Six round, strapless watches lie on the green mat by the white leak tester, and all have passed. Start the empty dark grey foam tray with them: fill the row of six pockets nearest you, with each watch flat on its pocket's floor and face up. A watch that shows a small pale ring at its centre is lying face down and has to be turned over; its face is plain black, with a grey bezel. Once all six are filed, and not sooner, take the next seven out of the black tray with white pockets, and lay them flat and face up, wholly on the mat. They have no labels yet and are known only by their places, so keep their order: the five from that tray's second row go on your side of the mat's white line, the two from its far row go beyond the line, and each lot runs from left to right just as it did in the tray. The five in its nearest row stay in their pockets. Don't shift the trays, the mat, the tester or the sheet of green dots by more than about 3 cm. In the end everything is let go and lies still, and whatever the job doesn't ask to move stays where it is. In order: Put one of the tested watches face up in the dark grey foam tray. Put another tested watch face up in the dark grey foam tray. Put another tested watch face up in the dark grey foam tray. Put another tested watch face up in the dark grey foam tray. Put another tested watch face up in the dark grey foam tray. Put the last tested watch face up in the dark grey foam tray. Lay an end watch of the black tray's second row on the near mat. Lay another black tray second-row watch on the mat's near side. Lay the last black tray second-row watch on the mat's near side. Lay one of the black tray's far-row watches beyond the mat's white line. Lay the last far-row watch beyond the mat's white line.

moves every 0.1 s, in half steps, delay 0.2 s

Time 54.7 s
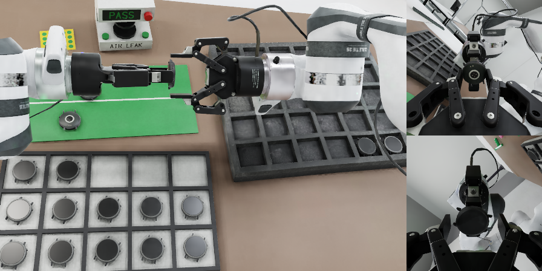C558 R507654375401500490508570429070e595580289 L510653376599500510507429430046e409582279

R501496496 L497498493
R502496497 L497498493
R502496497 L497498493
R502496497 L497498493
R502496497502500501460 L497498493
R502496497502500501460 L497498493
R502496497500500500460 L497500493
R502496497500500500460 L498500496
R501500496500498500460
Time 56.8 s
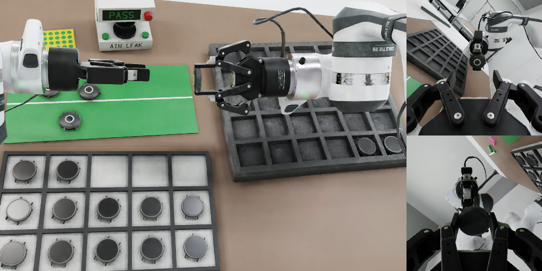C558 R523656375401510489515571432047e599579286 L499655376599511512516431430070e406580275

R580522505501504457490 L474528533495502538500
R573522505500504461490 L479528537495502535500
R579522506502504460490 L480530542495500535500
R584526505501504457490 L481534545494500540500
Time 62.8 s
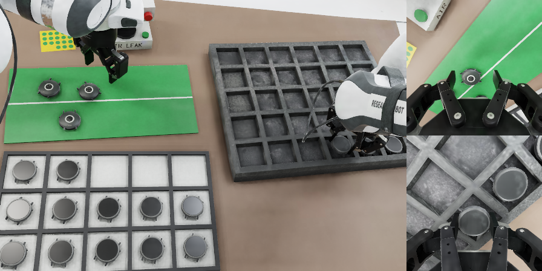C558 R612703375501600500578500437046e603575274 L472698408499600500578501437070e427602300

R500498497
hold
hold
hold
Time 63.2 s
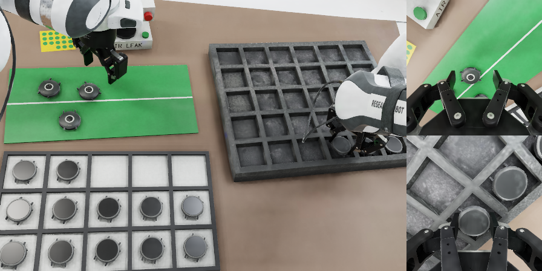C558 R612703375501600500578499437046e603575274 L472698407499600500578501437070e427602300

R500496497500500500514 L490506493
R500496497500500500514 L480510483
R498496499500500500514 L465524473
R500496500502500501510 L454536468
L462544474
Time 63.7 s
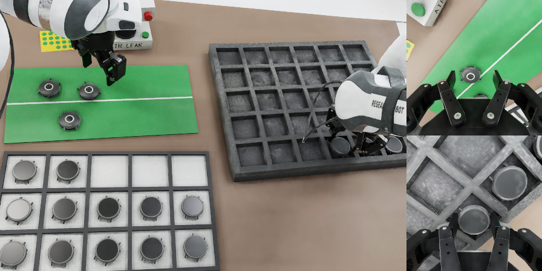C558 R612703375501600500578499437060e603575274 L470700406499600500578501438070e426601299

L474548482
L487542491501506498500
L496536499501506498500
L499522504504506498500
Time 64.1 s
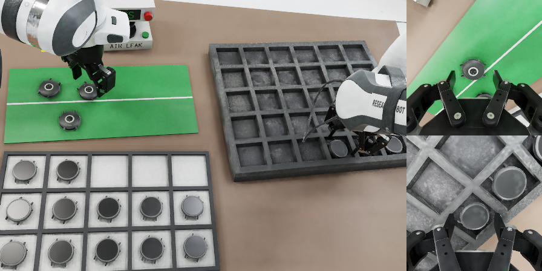C558 R612703375501600500578500437060e603575274 L465707402499600500580500439070e425599298

L501514508504506498500
L503508510502506497500
L501506508501506498500
L503504510501506498500
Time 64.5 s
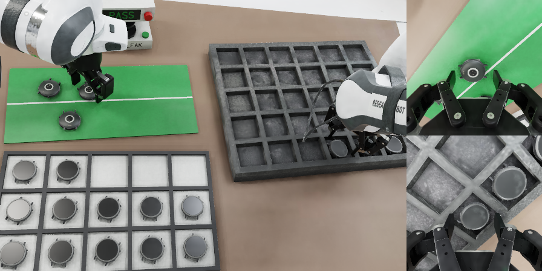C558 R612703375501600500578500437060e603575274 L465709401499600500579501439070e425599298

L503504510501506498500
L503504510
L503504507
L501504506501502498460
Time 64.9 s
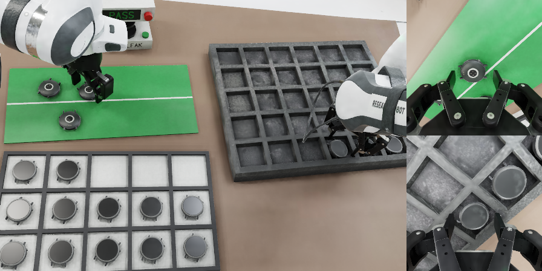C558 R612703375501600500578499437060e603575274 L465709402499600501578501438070e425599298

L502506504500500500460
L502506504500500500460
L503506502500500500460
R499482502 L503506502500500500460
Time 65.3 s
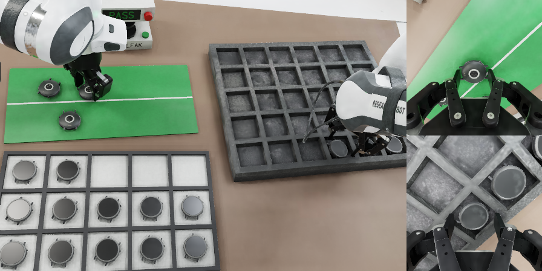C558 R612703375501600500578499437060e603575274 L465709402500600501578501437046e424599298

R500466500 L503504502500500500460
R486444500499500504500 L503490502500500500460
R472426498498498510500 L503474502
R444416500494498525510 L509442494500500493490
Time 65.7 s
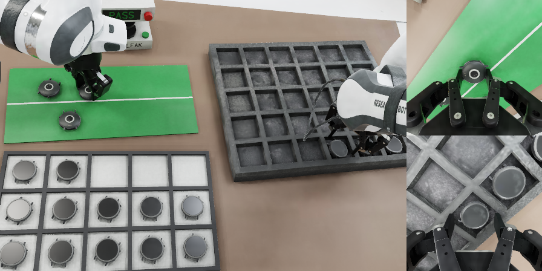C558 R611700375500600501577501436060e603574271 L465709402500600501578501437046e424598298

R422414504494498537510 L514410488500500486490
R411424508493496541509 L522390472501500474490
R410436510493496541500 L527380455501500464490
R424454510493496534500 L519394445498500464490
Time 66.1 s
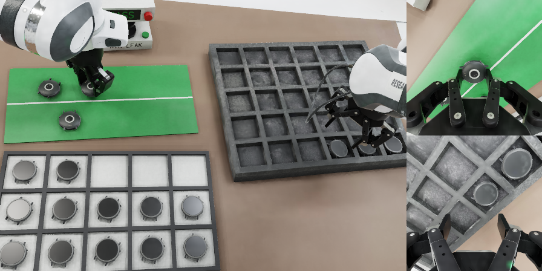C558 R602688374483599500576513436070e603573266 L468703404505600503577498437046e423596296

R424460510492496536500 L518406437499500463490
R421460511492496539500 L520416433502500460490
R429464511493496534500 L520432441503498465490
R426462514493496534500 L520436441504498463490
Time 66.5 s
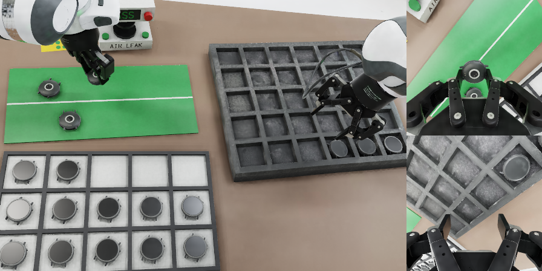C558 R589681374464593498572527436070e603573265 L472689399523597503575484436046e417590290

R419464514492496536500 L523434440503498461490
R428468513491496533500 L519442445503500465490
R424470515490496535500 L519440445504500463490
R420472517491496537500 L521440446503498461490
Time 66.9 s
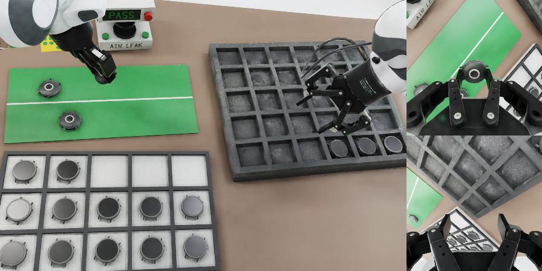C558 R578674373447585497566539436070e603573265 L477682394541591505571471436046e413585284

R429478518491496533500 L518444449503498465490
R426480519492496536500 L518446449504498463490
R419480518491496537500 L520444451505498462490
R426482519491494533500 L518448454505498465490
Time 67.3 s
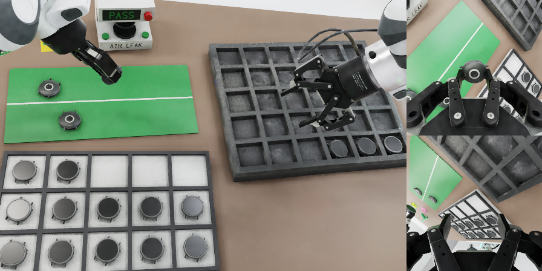C558 R567669373432573496557550435070e603573266 L481676390557582506565459435046e410582279

R423482519490494535500 L518448454505498465490
R417480520491494537500 L521446453505498462490
R426484519493494534500 L519450455504500466490
R421486518492494536500 L521450453504500463490
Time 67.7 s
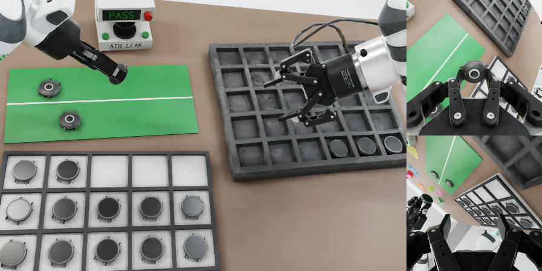C558 R555664374419559495547559434070e602574269 L485671387571570508557450435046e409580276

R415484516492494539500 L523446453503500461490
R422486516493494534500 L519448455502500462490
R416488515493494534500 L521448453503502461490
R409486514492494536500 L522446455504502459490
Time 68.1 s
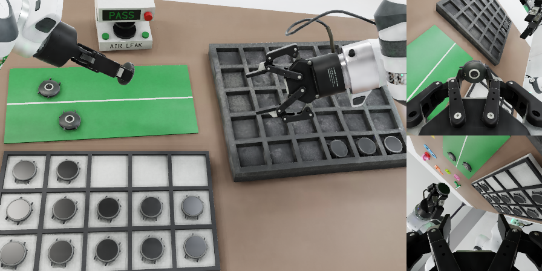C558 R544660374409542494535566433070e602574273 L489667384582556510547442434046e408579274

R418488513491494533500 L522448459505500462490
R414492511492492536500 L523450460505500462490
R409490512492492539500 L525448461504500459490
R418494513493492534500 L521450463505500462490
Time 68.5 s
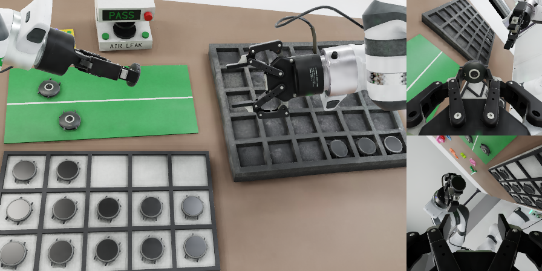C558 R532655374403525493523569432070e600576277 L493663381591540510536436433046e407579273

R411498511494494530500 L521452466504500459490
R411498511495494528500 L524454470503500461490
R413498509494494525500 L523458475505500462490
R435502508496492517500 L515468482504500473490
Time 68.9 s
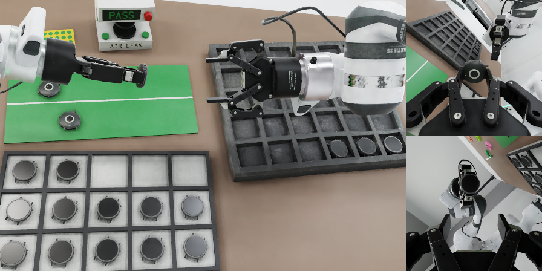C558 R521653374401508493510571431070e599577282 L497659377597523510524431431046e407579274

R445506508496492509500 L519472487503500475490
R450508509497494505500 L521472491503500475490
R450508509497494505500 L524472490504498473490
R451510507498494503500 L521476491503498475490
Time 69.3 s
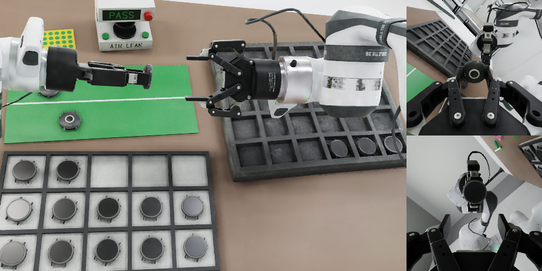C558 R513652374400502492507571430070e597578285 L500656375599512510516430430046e407580275

R456514511 L520480492501500481490
R461518514 L518480495502500487490
R467520516 L518480498501500488490
R467520516 L522476501502498490490
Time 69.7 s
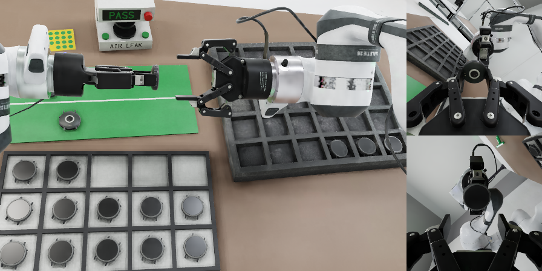C558 R509650372400500491506571430070e596578285 L503656374599506510511429430046e408580276

R467520516 L523476502502498490490
R468518514 L522478503502498490490
R471518516 L517480504501498491490
R474518516 L514482505501500491490
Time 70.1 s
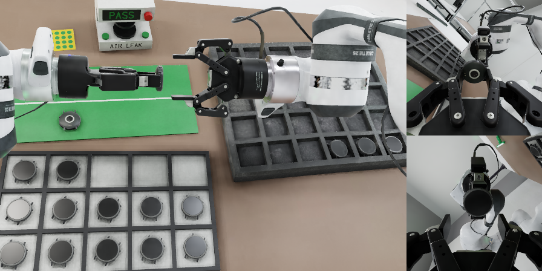C558 R507650372400500491506571430070e596579285 L505655374599504510510429430046e408581277

R477518515 L511482505503500492490
R478520517 L510482507503500492490
R478520517 L510480507503500492490
R480518515 L511480505503500492490
